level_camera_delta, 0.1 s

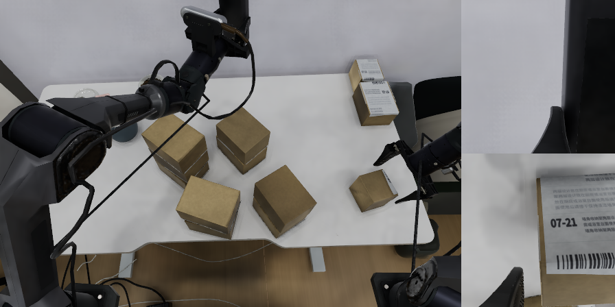R 383 673 280, -43 89 -12, 25 -1 -97, 99. L -7 398 548, 46 -8 88, 89 0 -46, 62. Camera 770, -2 88 48, 100 3 0

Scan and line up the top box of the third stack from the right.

R488537497500498501501 L500500500500500500483
